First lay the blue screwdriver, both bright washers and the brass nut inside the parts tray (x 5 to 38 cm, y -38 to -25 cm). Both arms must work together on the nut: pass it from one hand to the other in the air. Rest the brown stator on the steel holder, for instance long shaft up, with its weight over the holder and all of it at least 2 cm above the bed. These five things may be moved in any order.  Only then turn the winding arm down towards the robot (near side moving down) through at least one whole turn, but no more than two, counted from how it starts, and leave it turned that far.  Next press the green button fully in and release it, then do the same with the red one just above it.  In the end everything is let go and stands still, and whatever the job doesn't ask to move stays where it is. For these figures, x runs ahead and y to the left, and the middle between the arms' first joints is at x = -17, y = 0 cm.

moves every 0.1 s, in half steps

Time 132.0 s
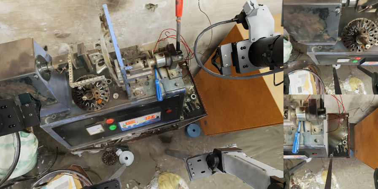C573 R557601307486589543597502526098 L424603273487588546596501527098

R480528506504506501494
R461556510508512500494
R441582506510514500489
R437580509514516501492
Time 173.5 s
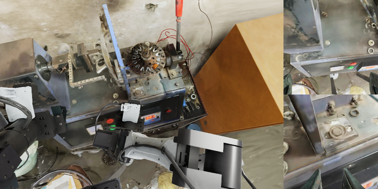C573 R489670288507556582600501491031 L433620275492582557599498516092

R390498497533462497513
R398496499531466498500
R422498510525476499500
R441504518520482500500
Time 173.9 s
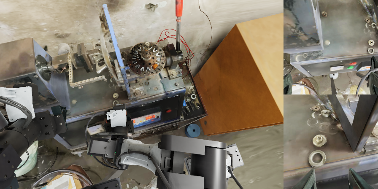C573 R478671287494548587600499507039 L433620275492582557599498516092

R462504517515490499500
R475504513511494498500
R486504507509498498500
R492506507507500497500
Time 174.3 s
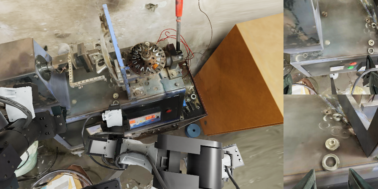C573 R473671288489545589599500512039 L433620275492582557599498516092

R495508505507500497500
R497508505507500497500
R495506503
R497500504
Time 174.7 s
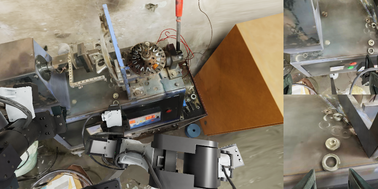C573 R473672288490543590599498512039 L433620275492582557599498516092

R498498502
hold
hold
hold
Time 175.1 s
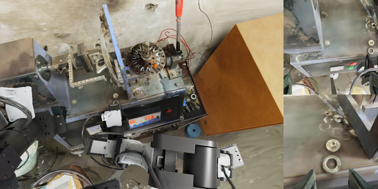C573 R473672289490542590599498512039 L433620275492582557599498516092

hold
R499508512496502499500
R499514526
R497520532494502499500
R497524534492500498500
R493524523492498500500
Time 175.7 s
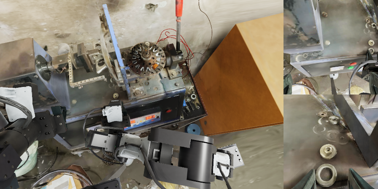C573 R474674293493542590600497509039 L433620275492582557599498516092

R487524512493496503500
R489522502491494502500
R492522498492494500500
R496522497490494498500
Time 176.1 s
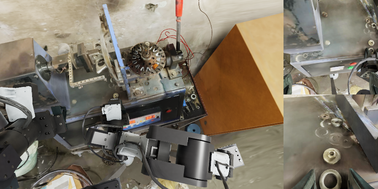C573 R472674295492541591600499509039 L433620275492582557599498516092

R498522498490494498500
R501522496491494496500
R501522496491496496500
R501520496491496496500
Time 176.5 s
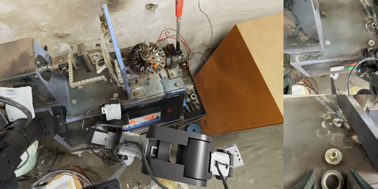C573 R472674295492541591600500509039 L433620275492582557599498516092

R503520495491496496500
R503518496493496496500
R503518495493496496500
R505518495493496494500
R505518495493498494500
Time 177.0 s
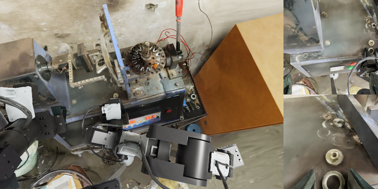C573 R472675295491542590600501510039 L433620275492582557599498516092

R505518495493498494500
R505516495493498494461
R505516495493498494461
R507514495495498495478
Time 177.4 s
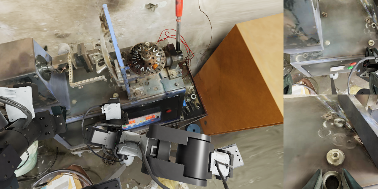C573 R471675295491542590600501510023 L433620275492582557599498516092

R507514495495498495478
R507514495495498495478
R507514495495498495490
R507514495495498495490
R507514495495498495490
R507516495495498495490
R508516493495498493490
R503474495498500500490
R499432496503502505490
R499432496503502505490
R496438497505502507490
R492444500508504512490
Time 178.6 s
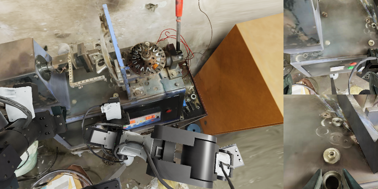C573 R473673294491545589599497511023 L433620275492582557599498516092

R489446502509504514490
R487444503511504515490
R487444503511506517490
R509448486503504513490
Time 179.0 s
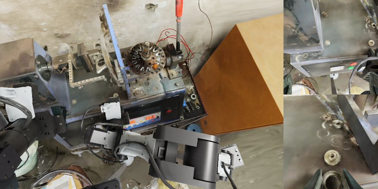C573 R472672294491545589599498511023 L433620275492582557599498516092

R534460466494502507490
R573478462485498503490
R606502463476494499490
R625528479470492498490
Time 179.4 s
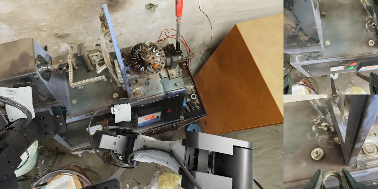C573 R483664289488550586599504512023 L433620275492582557599498516092

R625538489465490499490
R622548503465490501490 L518518520516508501500
R613552505465488501490 L536538540534514503500
R603556505467484503490 L557564549543522501495
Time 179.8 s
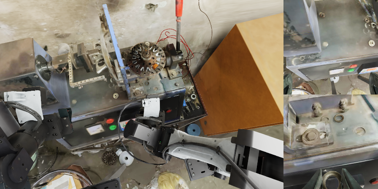C573 R507670291489564576599505510023 L436628276494579561599499512091

R599556506469480504490 L566564557551526500495
R596556510470478506490 L566560565555526499478
R592554511474474507490 L567556569555526499480
R583552515478472508490 L566544573553524499473
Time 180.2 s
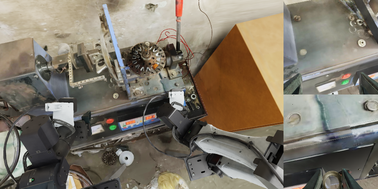C573 R529679294489576565599508508023 L448646280504568573600497497064

R578550518484468509490 L562534574549522500482
R572552527490468510490 L554522573545520499480
R568556535496468511490 L547520567541516498488
R559564541502466511490 L539512557537514498494
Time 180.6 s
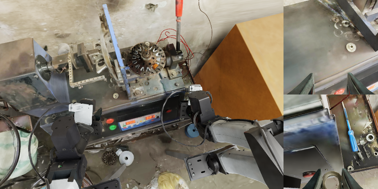C573 R548690298487583555599512506023 L457659287513559580599498486040

R551562550510466512490 L538506551535514497500
R540564564518468512490 L533498546533512497500
R535560585524470511490 L534498542531512496500
R528564598529472508490 L533498536527512498500
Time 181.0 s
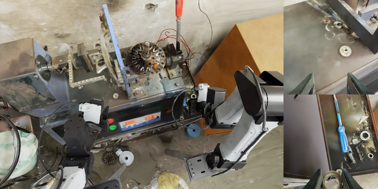C573 R560705305481584551598516510023 L461666291517553583598499480040

R527568598525476505490 L532500533525512497500
R518580590520478502490 L530498531523510497500
R512588580512480501490 L528502530521510496500
R505594575507484497490 L526502530519510496500
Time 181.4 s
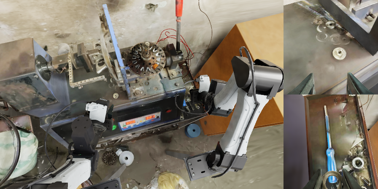C573 R566717321479580557598515516023 L465670293521549584597500476040

R502598570503486495490 L524504532517508497500
R496602567498488491490 L525504536513508497500
R494608560492490488490 L526504542511508496500
R488610559489490485490 L518492539511504496500
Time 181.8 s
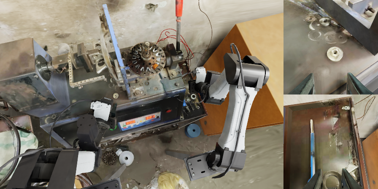C573 R569732341481577560598508520023 L468675297524548584596500473040

R480612555485492483490 L514486530511504496500
R479608543483492484490 L510484519509502498500
R480604528482494486490 L507490514505502497500
R482594506486496491490 L508494512
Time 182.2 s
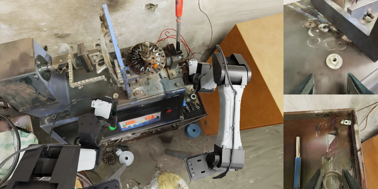C573 R566743356486579560598501522023 L468674298524546585596501472040

R485586493487496493490 L508494512
R487568475488496498490 L506494509
R488550469488496499490 L505498505
R489536467492496500490
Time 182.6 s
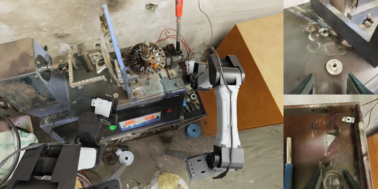C573 R566749357488581558598500522023 L469673300525545586596500472040

R490532471494496501490
R489530473494494501490
R489530473494494501490
R489526475496496501490
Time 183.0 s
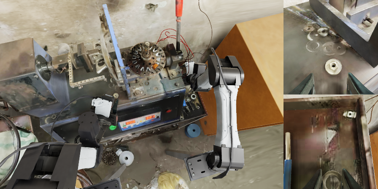C573 R566750356488582556598500522023 L469673300525545586596500472040

R489518483
R491508492
R496498501
R497496504
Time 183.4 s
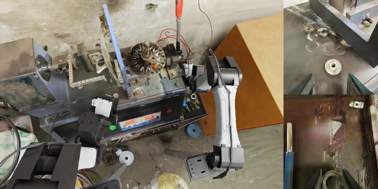C573 R565753353487583555597500523023 L469673300525545586596500472040

R498496502
hold
hold
hold
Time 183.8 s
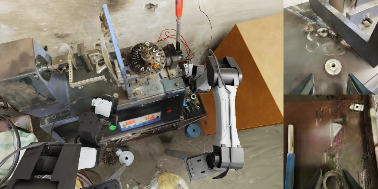C573 R565753354486582555597500523023 L469673300525545586596500472040

hold
hold
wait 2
R502504502 L507506514
R502510502 L513512527
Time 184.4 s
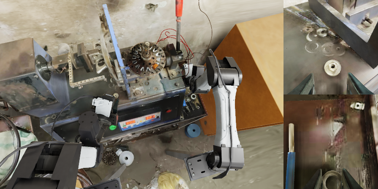C573 R564753353486582555597500524023 L470673301526545586596500471040

R502514502 L515516536
R502520502 L511514535502496502500
R502516502 L502508521502494502500
R501510504 L496504511502494502500
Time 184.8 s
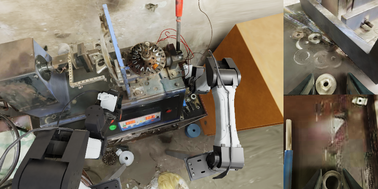C573 R564755353486583555597501524023 L473676305528545585595500469040

R501504506 L491500504502494500500
R503502507 L491502502
R501502506 L491502502
R501502504 L492502500
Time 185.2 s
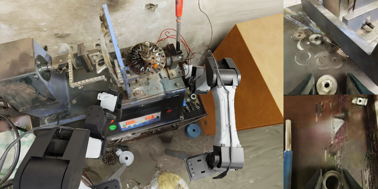C573 R564755353486582555597501524023 L473676306527544586595500470040

R501502504500500498514 L492502500500496502460
R502502502500500500511 L494502499500498502460
R502502500500500500509 L496502499498498502482
L498502498498500502482
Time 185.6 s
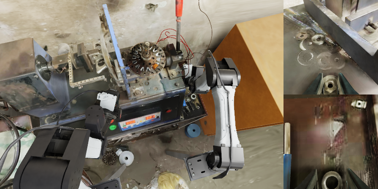C573 R564755354486582556597500524034 L472675306525544586596501472019

L498502498498500500482
hold
hold
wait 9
R499444504507494504500 L500488498502500500490
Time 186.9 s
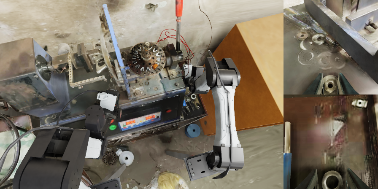C573 R564755353486582555597501524034 L472676306525544586596501472019

R500386510517490508500 L501472496504500499490
R502354492519484514500 L498472498
R509328504531482519500 L498476500506500499490
R512338490532480521500 L500490500
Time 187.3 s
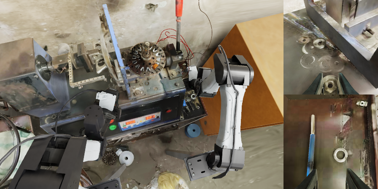C573 R564743345478581554595507529034 L472673306525543587596501472019

R507366458526478524500 L502496498
R494388433517474524500 L502494500
R487392426515474526500 L500492500
R482384431515474524500 L501488474493500486490
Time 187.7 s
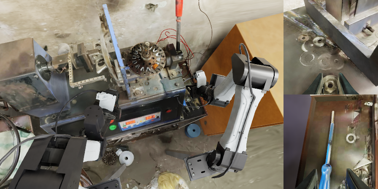C573 R565726329462575554591519538034 L472673305525544586596500472019

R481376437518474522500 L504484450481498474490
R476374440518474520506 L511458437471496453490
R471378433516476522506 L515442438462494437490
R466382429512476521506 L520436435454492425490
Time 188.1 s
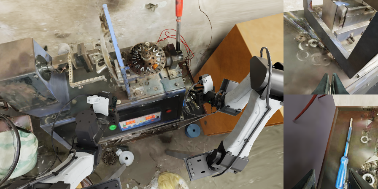C573 R562708318449567555584525548039 L474661298533543584594478474003

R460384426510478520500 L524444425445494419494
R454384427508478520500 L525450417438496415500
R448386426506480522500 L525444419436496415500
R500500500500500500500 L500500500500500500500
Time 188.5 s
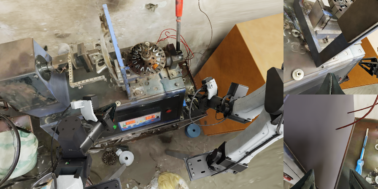C573 R558693309441560553578527556041 L476650288546542578581443484000

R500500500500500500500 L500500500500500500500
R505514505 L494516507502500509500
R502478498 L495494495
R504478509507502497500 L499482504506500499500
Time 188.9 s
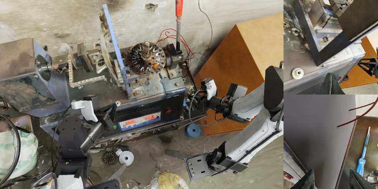C573 R557694309440561552578528556041 L476651288546543578581443484000

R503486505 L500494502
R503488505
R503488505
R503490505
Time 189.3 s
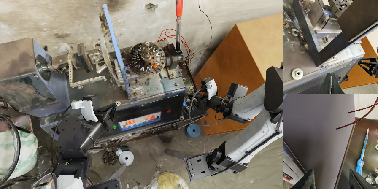C573 R557693309441560553578527557041 L476651288546542578581443484000

R502494500
hold
hold
hold
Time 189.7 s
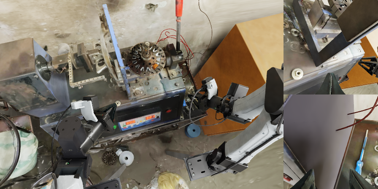C573 R558692310441560554578526557041 L476651288546542578580443483000

hold
hold
L489512512508488520514
L479526520516476540512
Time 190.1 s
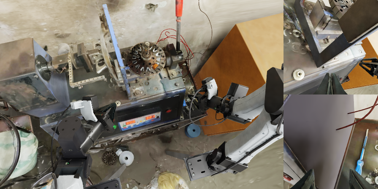C573 R558692309441560554578527556041 L475651289543542580582445485008

L479542522518472551519
L482554517516472552510
L476546517518470551514
L474534517520472549509
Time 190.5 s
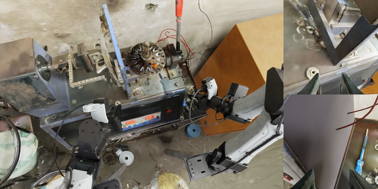C573 R558692309441560554578527556041 L475661290526548584594466490028

L475524513521474547512
L477518512521474545508
L480516510520478541505
L480514508517480536500
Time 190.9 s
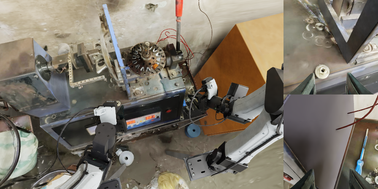C573 R558692309441560554578527556041 L475668290510548587599486496038

L480510508516482530500
L486508507515484526500
L489518506510488520500
L489524504505492517500
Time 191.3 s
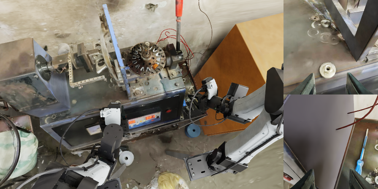C573 R558692309441560554578527556041 L474671291502546589600496500038

L489512504506494511500
L493498505507496508500
L497490505509496506500
L495492503505496505500
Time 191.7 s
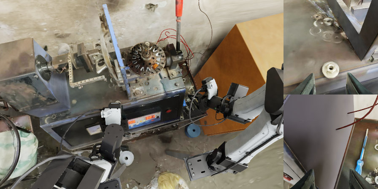C573 R558692309441560554578527556041 L473673292499545589600498502038

L496496501503496507500
L496498499503498507500
L498500500501498506500
hold
